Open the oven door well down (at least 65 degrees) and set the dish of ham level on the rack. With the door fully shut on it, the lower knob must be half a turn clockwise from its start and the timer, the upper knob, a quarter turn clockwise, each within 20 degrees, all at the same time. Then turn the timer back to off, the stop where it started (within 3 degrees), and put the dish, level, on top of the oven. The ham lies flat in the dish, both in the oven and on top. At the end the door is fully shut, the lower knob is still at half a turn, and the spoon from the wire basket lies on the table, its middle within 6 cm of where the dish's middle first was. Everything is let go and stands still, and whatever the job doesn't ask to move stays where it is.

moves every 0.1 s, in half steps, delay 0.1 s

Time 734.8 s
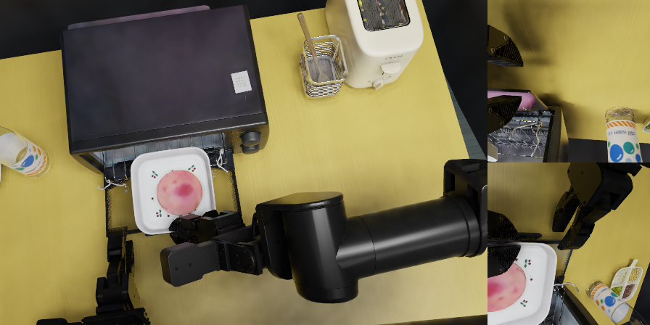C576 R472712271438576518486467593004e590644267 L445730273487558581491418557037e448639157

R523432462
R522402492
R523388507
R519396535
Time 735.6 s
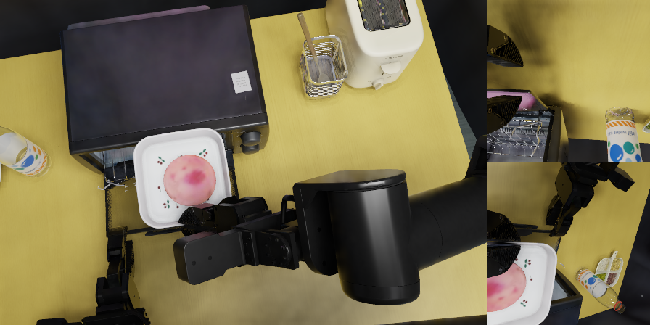C576 R480684275438576516485468594004e594639273 L445730273487558581491418557037e448639157

R504498575
R502502576
R506506579
R505504554
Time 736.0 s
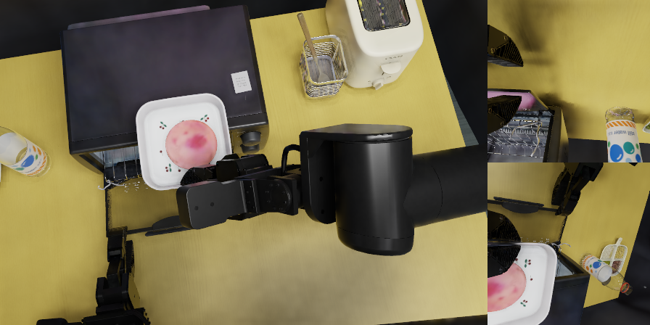C576 R480683290437576516485468594004e598632278 L445730273487558581491418557037e448639157

R505506554
R499506561
R506506579
R505506552
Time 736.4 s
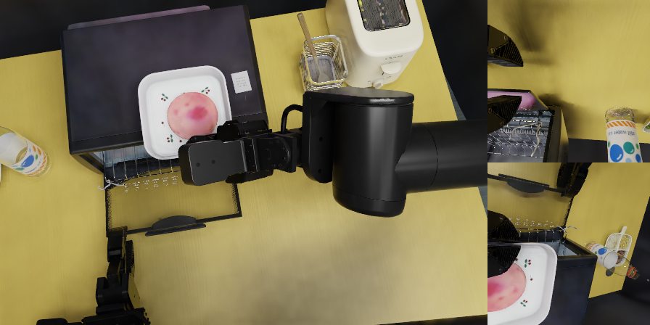C576 R480684302437576517485468594004e599627282 L445730273487558581491418557037e448639157

R504506550
R502508549
R502506556
R503506542
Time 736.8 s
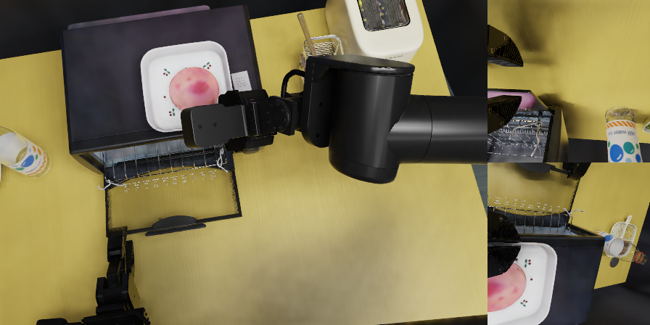C576 R481684313437576517486467593004e599624284 L445730273487558581491418557037e448639157

R502504531
R500502520
R497510512
R497516505
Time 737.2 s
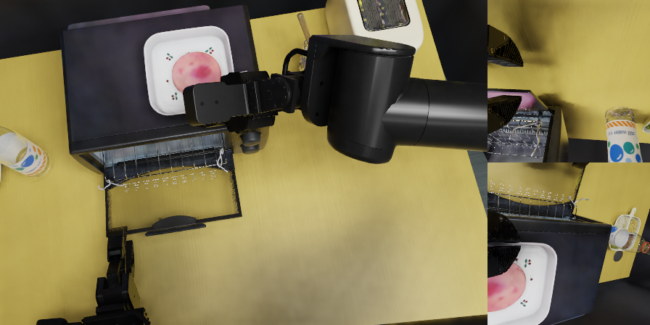C576 R481685319438576518486467593004e599623286 L445730273487558581491418557037e448639157

R498518502
R498518500
R498516500
R499516496
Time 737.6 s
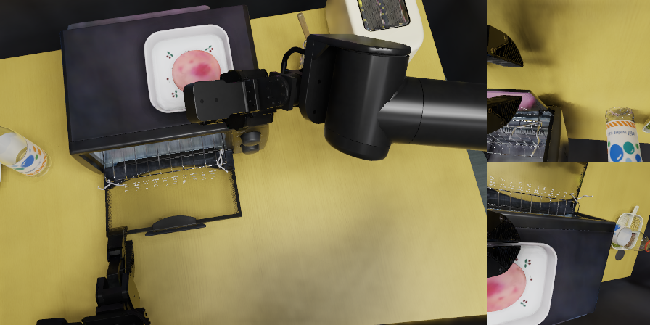C576 R481687321438576518486467593004e598623285 L445730273487558581491418557037e448639157

R499514496
R497512493498498500516
R497506495498500500516
R499504496500500500513
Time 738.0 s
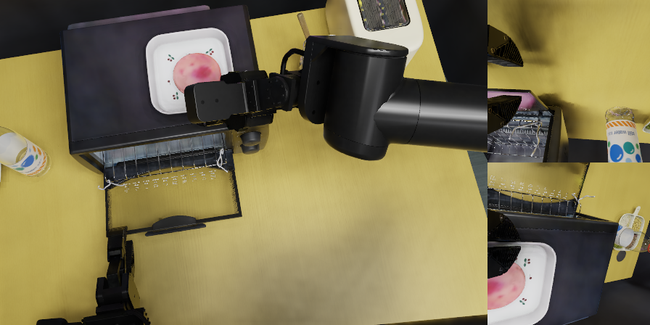C576 R481689321438576517486467593010e598624285 L445730273487558581491418557037e448639157

R499504496500500500506
R499504494
R501504494
R501504496
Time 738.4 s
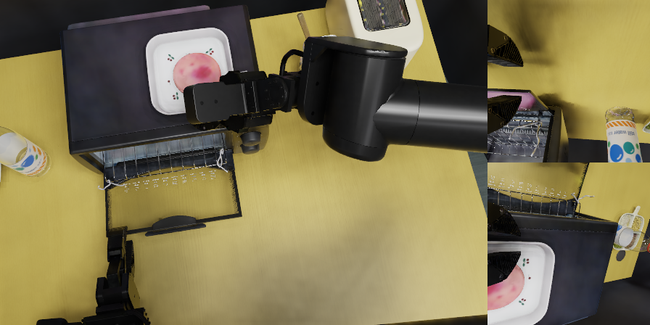C576 R481689321438576518486467593019e598624285 L445730273487558581491418557037e448639157

R500504498
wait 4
R501488494 L498484518506502499500
R502476490 L494466536510502500500
R515450495500506502500 L493454533506500501500
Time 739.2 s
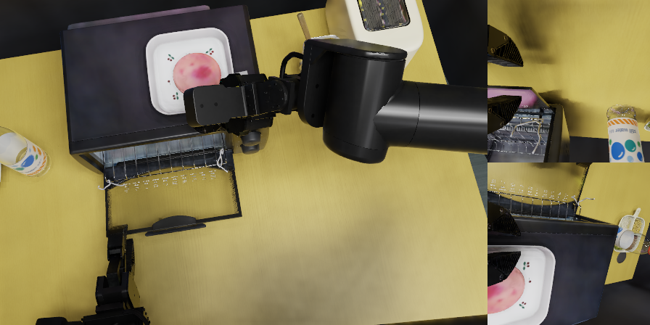C576 R481689319438577517486468594019e599624285 L445729275487556582491417555037e448639157

R530434502501512504500 L496454520
R544456522500520510506 L496446520502500500517
R556488533499526512506 L493432533504500501517
R560508533498526508505 L492432535504500501513
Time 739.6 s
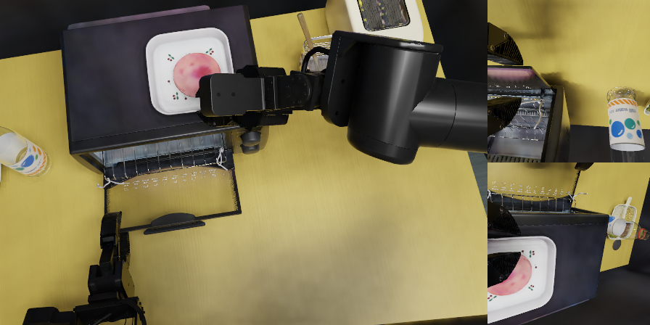C576 R488680321437574523497468595022e605623283 L444720280487556582491417555045e446637157

R553504530498524510500 L493434541504500501521
R556502535498526510500 L491436549503500503518e502510511
R558504533498526510500 L490434555503500503513e503514515
R556502533498526510500e534520456 L489438561
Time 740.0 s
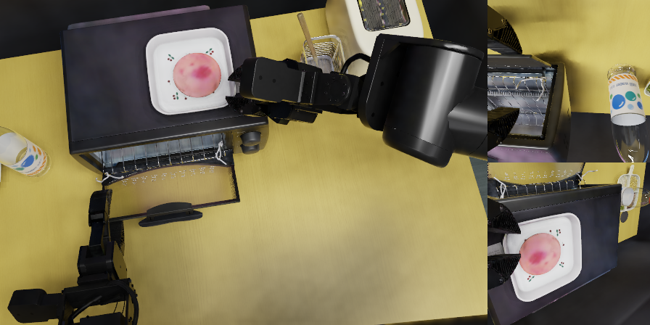C576 R499681328437570534517469594025e614627275 L443709286487557581491418556068e445638158

R558504535498526510500e532520456 L487438569506500501500
R558506535498526510500 L487442569506500501500
R562506536498528510500 L485452568
R565506539498530510500 L485462568
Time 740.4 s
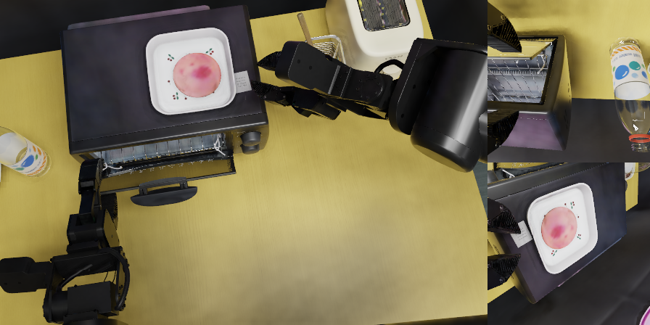C576 R510682335440566544536473589025e620630267 L441700298487556582491417555071e444642164

R558506535498526510500 L487472559
R560506535498526510500 L491482543
R565506539500528510500 L495490532
R562506536500526508500 L496494526
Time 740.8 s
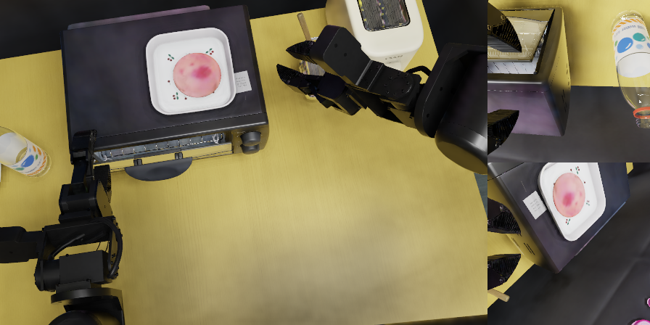C576 R522683342444562555554477581025e624631261 L439696308487555583492416554071e442646171

R558510535498526508500 L498496520
R559512541498530510500 L497496516
R551512538498524510500 L497498512
R525528538498520508500 L498498508
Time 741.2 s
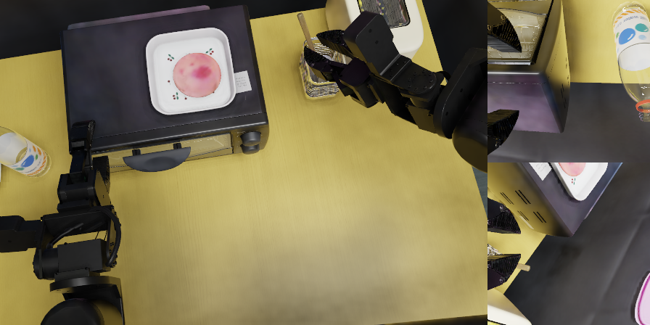C576 R533685350452559564570482569025e626633256 L439695311487555583492416554071e442647174

R508544547498520508500e455542492 L501500506
R498552549498520508500e444546496 L501500506
R498554549498522508500 L503500495498500500500
R497554551498520508500 L507502485496500499500
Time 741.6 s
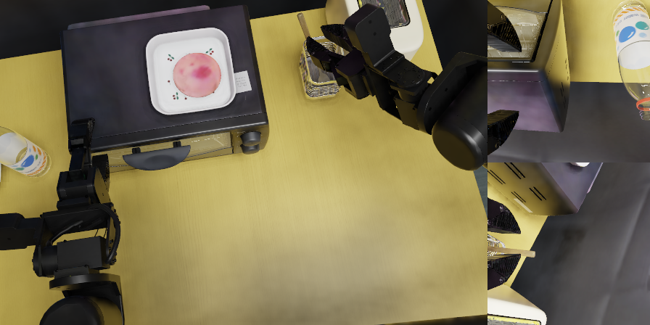C576 R535694359458558570580486559025e619640254 L439695312487555583492416554072e442647175

R494552546498518508500 L509504479494500499500e512498484
R497536534499514506500 L506504483e511498486
R497516516500506502500 L511508476492500498500
R500502508 L515514468486500497500
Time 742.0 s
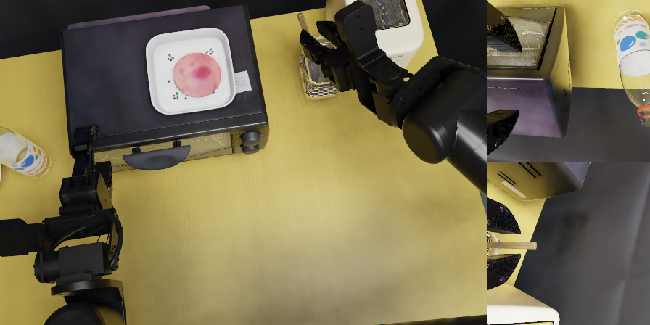C576 R534703366463557574586491550025e610644255 L440696308488558580491419557071e443647173

R501496504 L518514471486500497500
R500496502 L512506484494500499500
R500496502 L509502486496500499500
R500496502 L506500483
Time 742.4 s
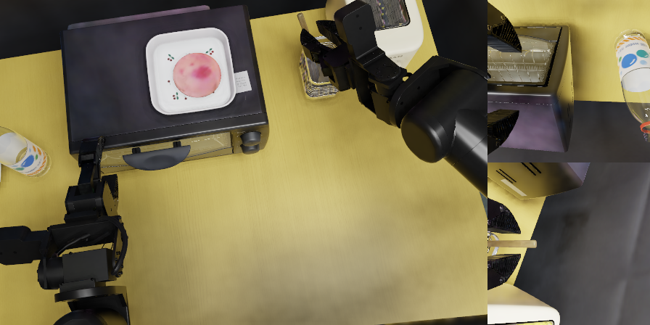C576 R534703367464557574586491550025e609644255 L443698303488564576490423563071e444646171

R500496502 L508500483496500499500
L506500483
L505500485
L505502485496500499500
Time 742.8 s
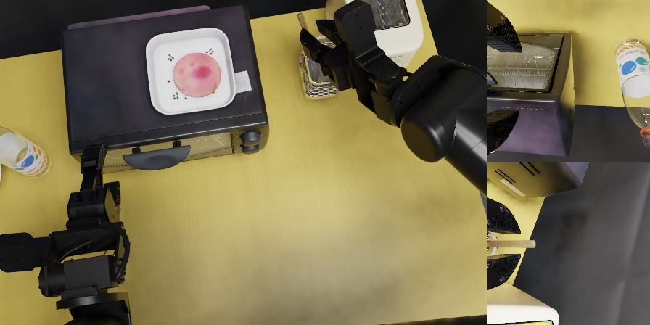C576 R534703367464556574586491550025e609644255 L444698300489566575490424565071e444645169

L503500484
L502498492
L499500496
hold
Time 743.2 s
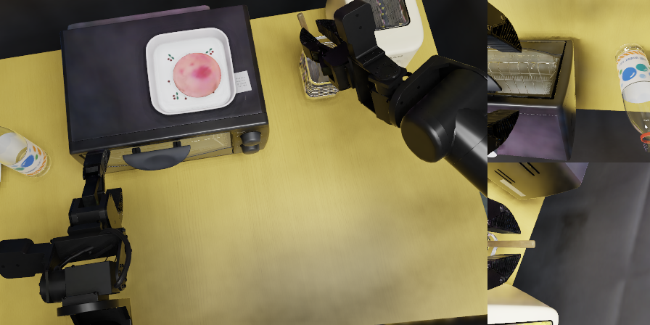C576 R534703367464556574586491550025e608644256 L445698298489567574489426566071e444644167

hold
R490516520
R481532543
R476532536
R485522523
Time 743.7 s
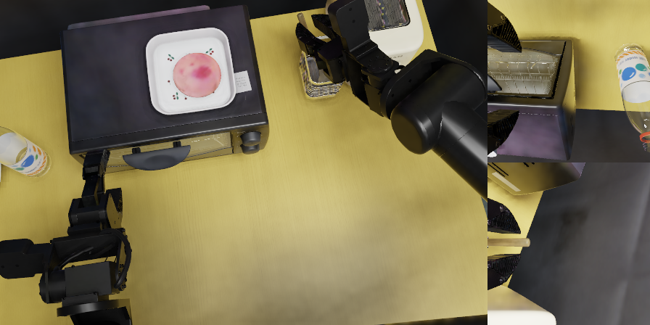C576 R532706372464556574586490549025e604645259 L445698298489567574489426566071e444644167

R491514512
R492508507
R496504501498500500475
R496504499498500500475
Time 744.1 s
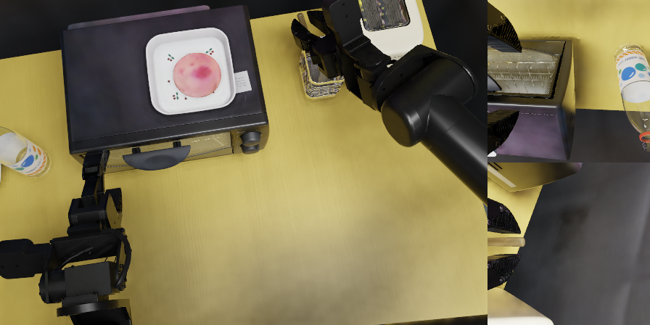C576 R531709375464557574587490549021e601645261 L445698298489567574489426566071e444644167

R496502499500500502483
R496502499500500502489
R497502497500500500489
R498504498500500500489
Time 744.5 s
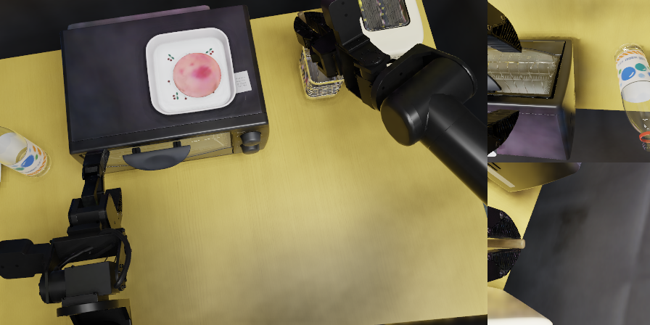C576 R531709375464557574587491549011e600645262 L445698298489567574489426566071e444644167

R490486510
R481468521
R480440524
R487424522
R495406515
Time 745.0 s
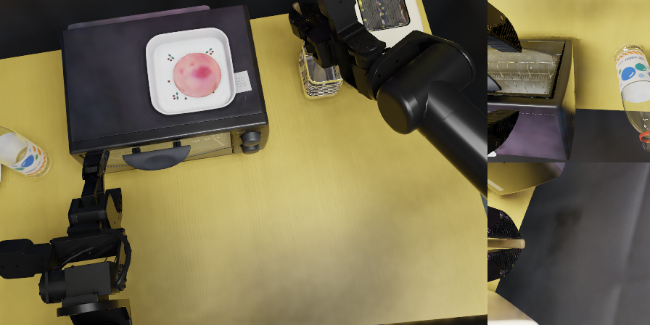C576 R527702377464557573587491549011e599643264 L445698298489567574489426566071e444644167

R502394511
R500386508
R502388509
R500430508
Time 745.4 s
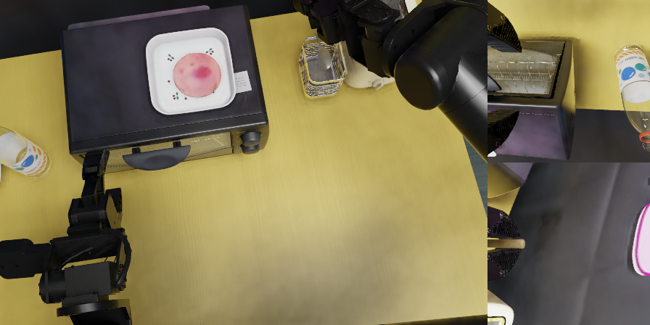C576 R527683378464558573587491549011e602640267 L445698298489567574489426566071e444644167

R502470509e494502501
Re493506494
hold
hold
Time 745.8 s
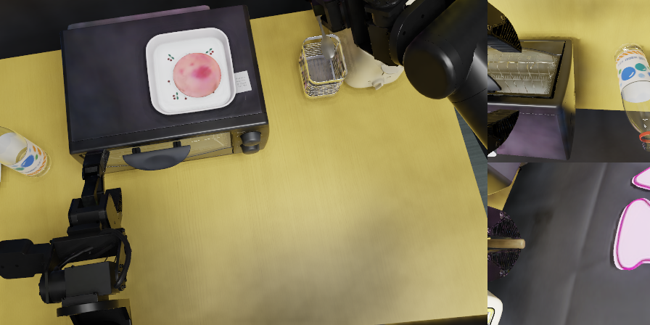C576 R527677379464557574587491549011e602640268 L445698298489567574489426566071e444644167

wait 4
R504510470493498496490
R508518442487498493490
R510522433485498493490
R508514453491500496490
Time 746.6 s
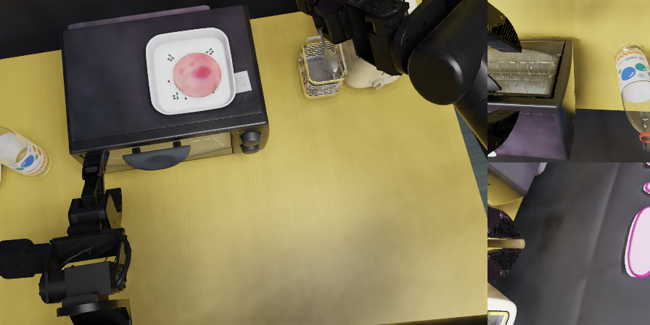C576 R528679371465562570586491551011e603641266 L445698298489567574489426566071e444644167

R510514453491500494490
R511520439487500493490
R508522432485498493490
R504514452491498496490
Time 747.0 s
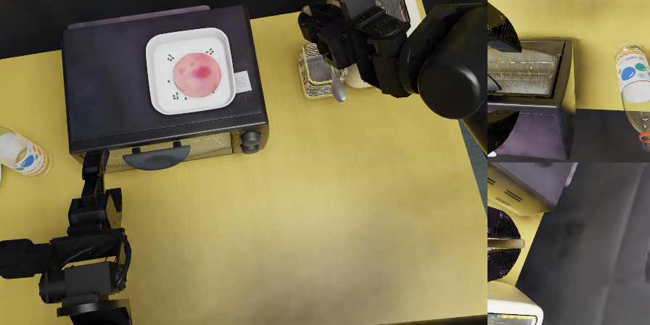C576 R530683360468570564585492552011e604643262 L445698298489567574489426566071e444644167

R504512454491500496490
R507520438487500493490
R505522429485498493490
R506514452489498496490
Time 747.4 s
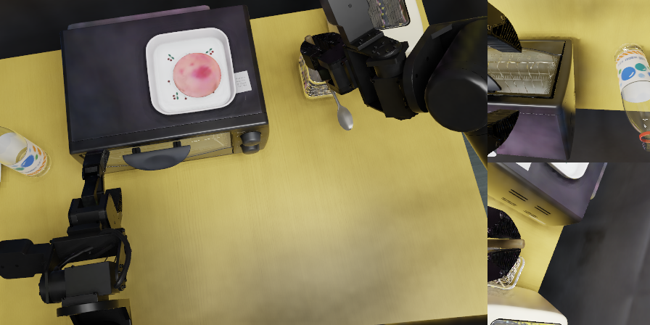C576 R531687348471576558584492553011e603645259 L445698298489567574489426566071e444644167

R503514456489500496490e505502495
R506522442487500493490e504502491
R508530432486498491490
R504520454489498496490
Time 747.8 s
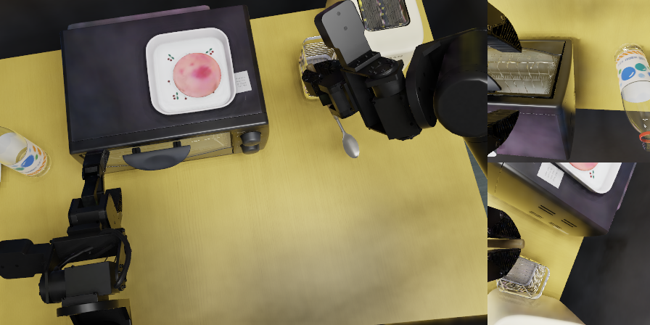C576 R532691336474582550584493554011e603647256 L445698298489567574489426566071e444644167

R495520456490500498490
R497530446489500494490e506502491
R488540430485498495490e510500492
R503530460491500492490
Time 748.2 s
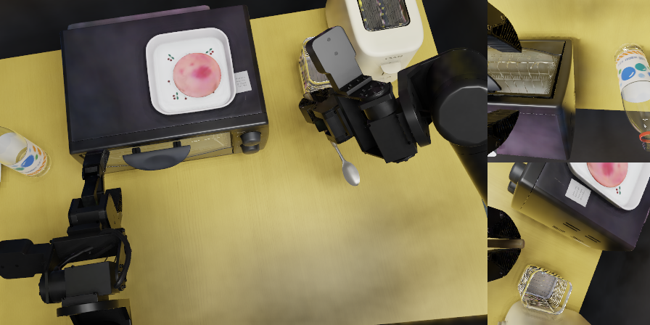C576 R531695326476587543583495555011e601649253 L445698298489567574489426566071e444644167

R494532460491498494490
R484538450489498496490e507498495
R481548437487498495490e513498495
R492536459493498494490
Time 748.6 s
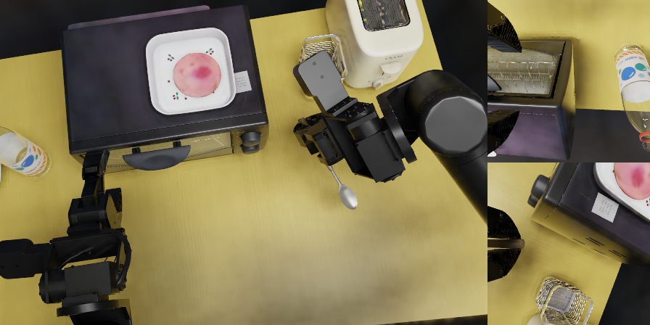C576 R529702316479590537583496556011e601649251 L445698298489567574489426566071e444644167

R488534461493498494490
R483542453491500494490e504498501
R474550439487498495490e504498501
R490538459491498494490
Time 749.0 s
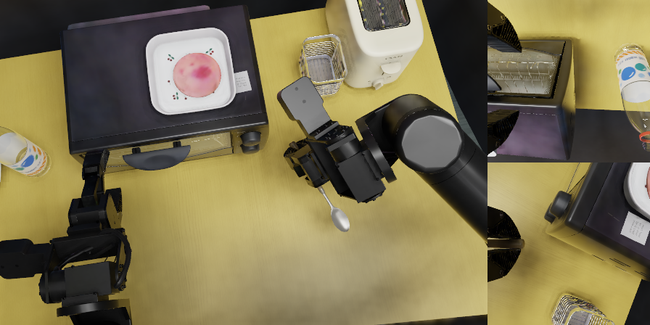C576 R526709307482593532583497556011e601650250 L445698298489567574489426566071e444644167

R488536461493498496490
R481542453491500496490
R476550440487498495490
R483534457493498496490e493502503
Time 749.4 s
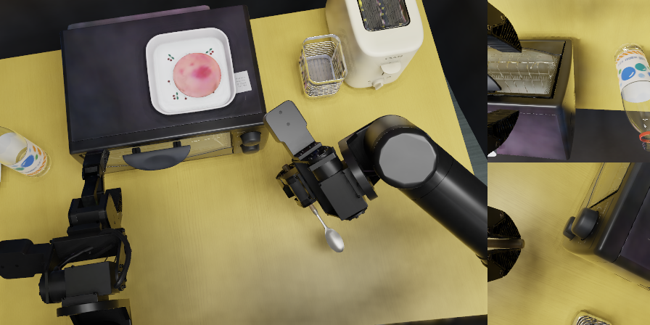C576 R523717299485595526582498557011e599651249 L445698298489567574489426566071e444644167

R485534458493500494490e495500503
R485544454491498492490
R478550442489498496490
R485534458491498496490
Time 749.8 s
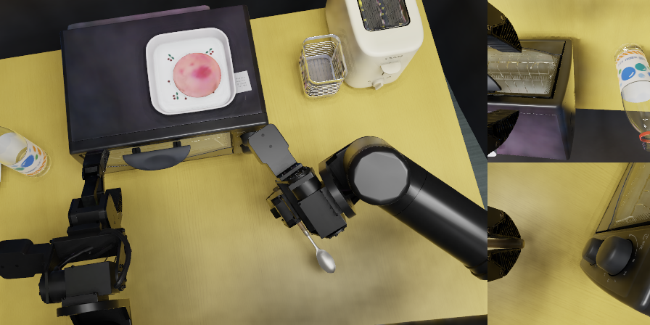C576 R519725290488597520582498558011e596652248 L445698298489567574489426566071e444644167

R485534456491498496490
R481540453491500496490
R478548442489500496490
R485536456491498496490
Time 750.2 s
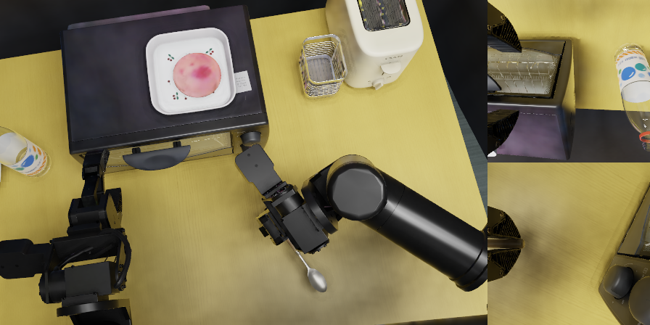C576 R515732281490599514581500558011e592653246 L445698298489567574489426566071e444644167

R494532478
R501538496e501496515
R502532498e502494517
R506524501
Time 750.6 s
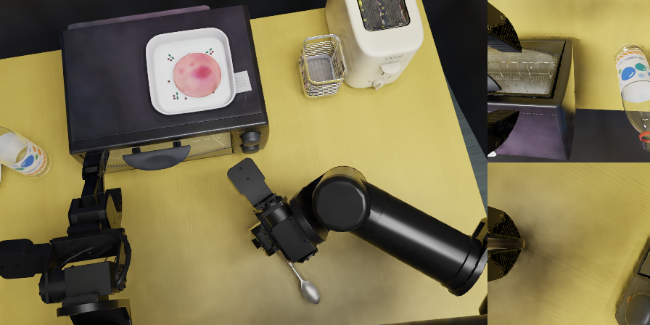C576 R513739277491599511581501558011e590654246 L445698298489567574489426566071e444644167

R504514501500500498515
R504506501500500498515
R500500500500500500513
R500500500500500500506
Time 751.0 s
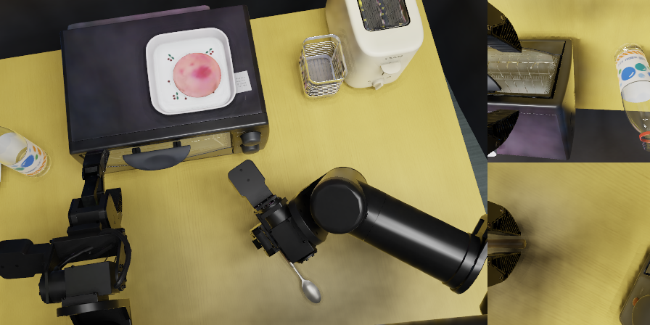C576 R514742277492599511581500558022e590653247 L445698298489567574489426566071e444644167

hold
hold
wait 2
R500484500
R500466500
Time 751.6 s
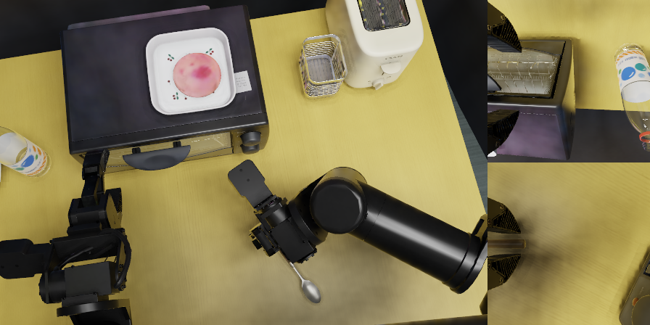C576 R514741277492599511581500558025e590653247 L445698298489567574489426566071e444644167

R521444498
R544430495
R556426496
R552426495
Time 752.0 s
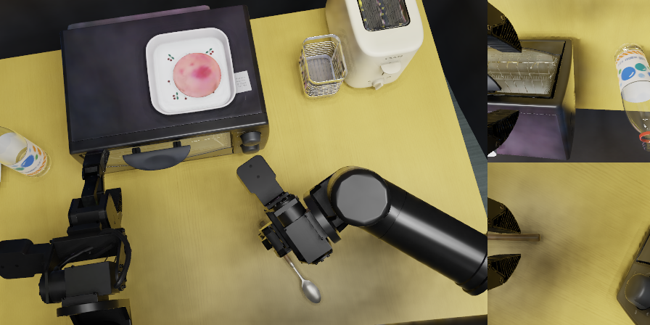C576 R519729276492599511581500559025e595653245 L445698298489567574489426566071e444644167

R531458497e538488504
R510490500e519492508
hold
hold
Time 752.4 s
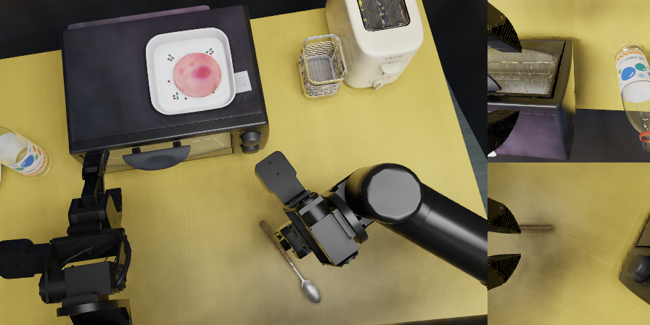C576 R524722275492599511581500558025e602651245 L445698298489567574489426566071e444644167

hold
hold
hold
hold
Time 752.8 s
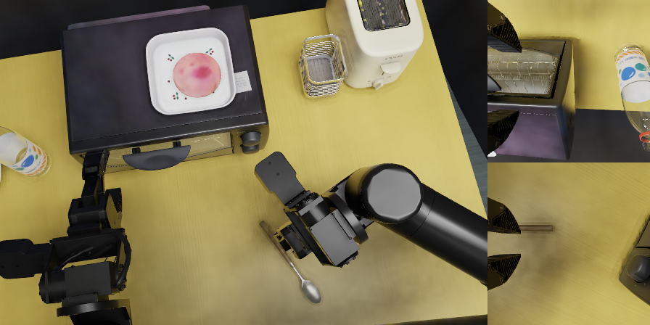C576 R524722275492599511581500558025e602651245 L445698298489567574489426566071e444644167

hold
hold
hold
hold
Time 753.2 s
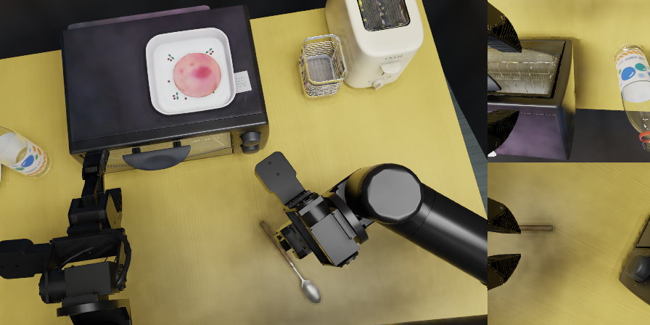C576 R524722275492599511581500558025e602651245 L445698298489567574489426566071e444644167

hold
hold
hold
hold
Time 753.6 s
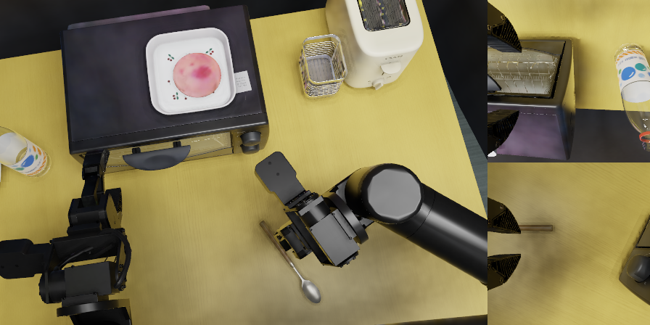C576 R524722275492599511581500558025e602651245 L445698298489567574489426566071e444644167

done
